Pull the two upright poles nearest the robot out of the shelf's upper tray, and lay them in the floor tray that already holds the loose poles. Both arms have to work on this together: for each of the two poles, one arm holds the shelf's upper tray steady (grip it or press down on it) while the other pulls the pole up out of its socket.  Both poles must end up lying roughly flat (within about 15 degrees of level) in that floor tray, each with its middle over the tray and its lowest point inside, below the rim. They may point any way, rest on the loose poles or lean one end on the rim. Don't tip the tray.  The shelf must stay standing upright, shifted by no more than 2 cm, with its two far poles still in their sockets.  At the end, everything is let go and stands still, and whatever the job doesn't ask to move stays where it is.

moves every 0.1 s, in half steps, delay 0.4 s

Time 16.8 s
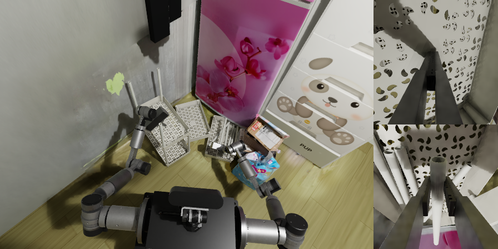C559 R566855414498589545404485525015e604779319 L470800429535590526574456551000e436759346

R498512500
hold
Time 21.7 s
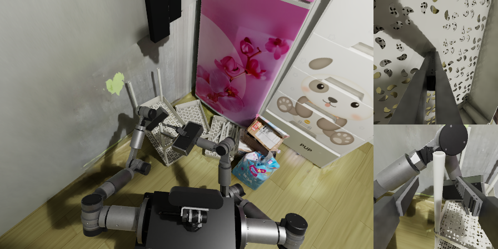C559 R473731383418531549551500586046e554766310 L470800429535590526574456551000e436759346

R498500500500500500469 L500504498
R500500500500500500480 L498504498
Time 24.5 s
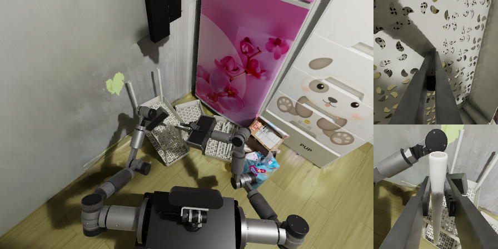C559 R493727385418538543543490590015e570761326 L470800429535590526574456551000e436759346

R587588513515474463490 L490438495
R580596518517474463490 L485440491
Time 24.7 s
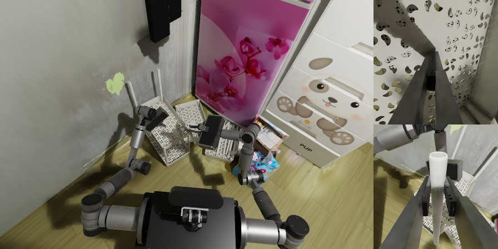C559 R505733385421547538531477592015e578760330 L469799427534591524575458551000e436758346

R574600520517476463490 L481440487
R566604523515476463490 L479442486500500500540
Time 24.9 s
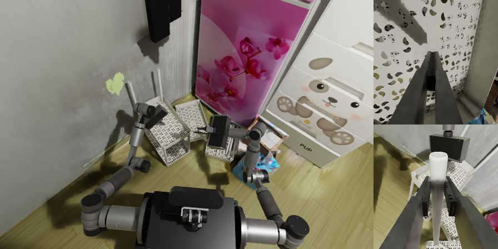C559 R516741386424556534518468593015e585760332 L469793427534591524575458551000e436755348

R558608525515476463490e529518488 L479442486500500500540
R550610526517476463490e519520484 L483452489500500500540
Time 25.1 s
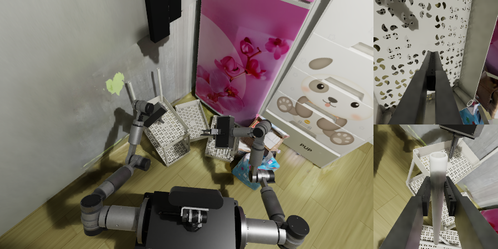C559 R525751388430564531503460592015e593761332 L467786426534591524575458551000e436753350

R544614529517474463490 L485460491500500500540
R539614531515474463490 L492478495500500500540
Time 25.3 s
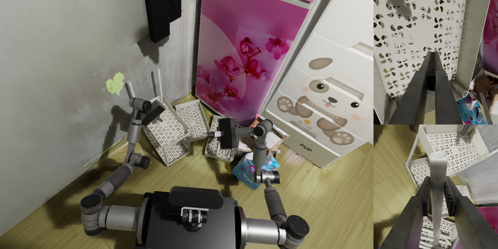C559 R533762390437572529488454588015e598763332 L465779425534591524575458551004e436750351

R535614531515476463490 L498494498500500500540
R531614532517476463490 L500500500500500500531
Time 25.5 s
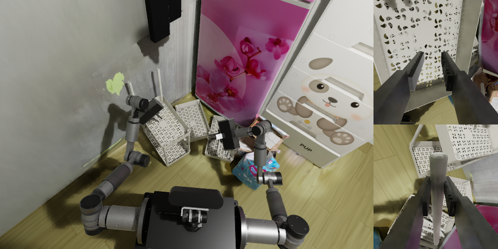C559 R538773393445578528473451583015e602765331 L463773423534591524575458551028e435748352

R529616532517474461490e490524481 L500500500500500500518
R529616532517474461490e484524481 L500500500500498500505
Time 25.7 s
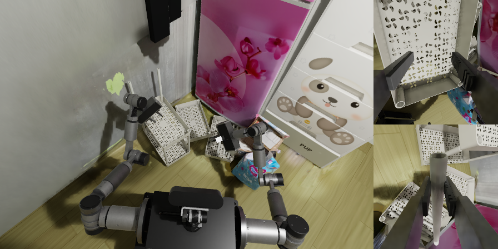C559 R543786396453584528458451576015e604767329 L462770422534591524575458551054e435746353

R526616530517474463490
R527614532517474463490
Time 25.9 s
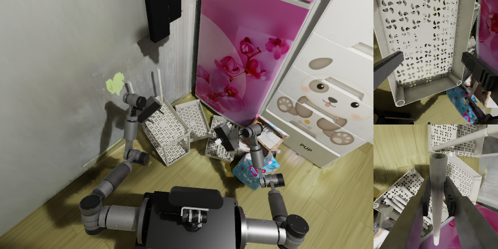C559 R546798400463588530444453569015e605769328 L462769423534591524575458551080e435745353

R529614532517476463490
R524604530515476467490
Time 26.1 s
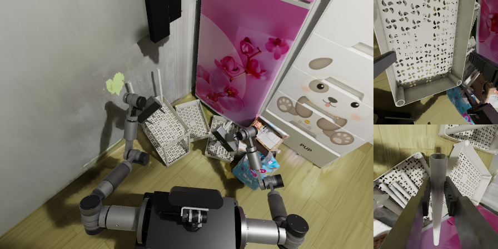C559 R550811404474591533431459560015e605771326 L462769423534591524575458551091e435745353

R522594526514478469490
R518574521508488479490
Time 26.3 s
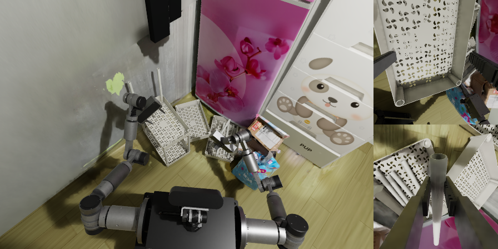C559 R553823408484591537420466549015e604773324 L462769423534591525575458551091e435745353

R513558515503494490490 Le488502503
R507530507 Le488502503
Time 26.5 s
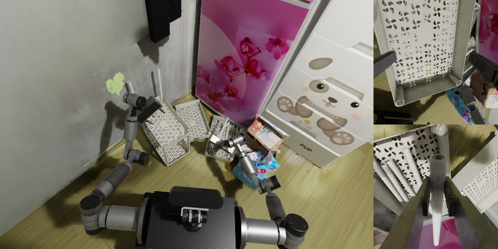C559 R556835411492591542412474540015e602775323 L462769423534591525575458551091e435745353

R500506500
R500500500
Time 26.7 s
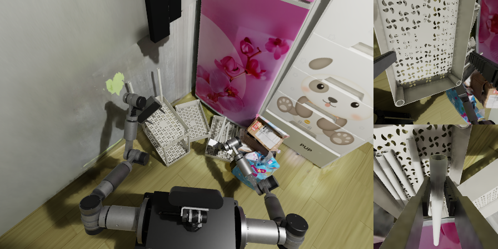C559 R558845414499589545407482533015e601776322 L462769423534591525575458552091e435745353

hold
hold
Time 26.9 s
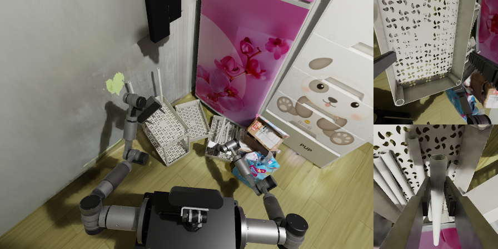C559 R559851415501589546406485531015e599776321 L462769422534591524574458552091e434745353

R500528500
R500558502
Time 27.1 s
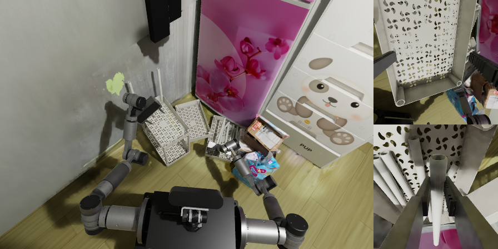C559 R559851415501589546406485531015e599776321 L461769422534591525574458552091e434746353

R500564500
R498558500
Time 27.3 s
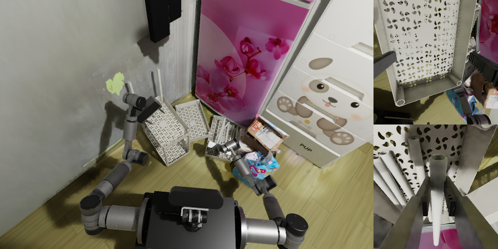C559 R559851415501589546406485531015e599776321 L461769422534591524574458552091e434746353

R498542500
R498526500
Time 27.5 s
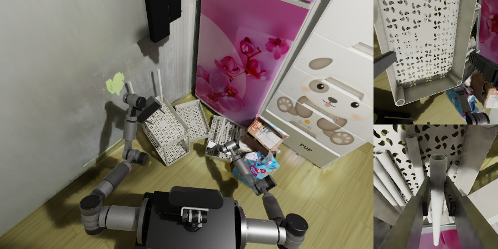C559 R559855416501589546406485531015e597776321 L462769422534591524575458552091e434746353

R498512500
hold
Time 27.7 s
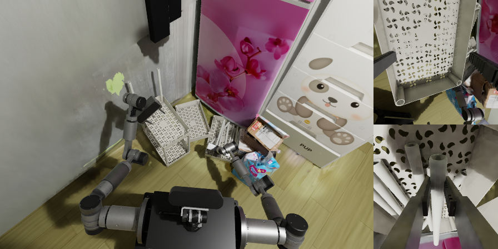C559 R559862416501589546406485531015e595776321 L461769422534591524574458552091e434746353

hold
hold
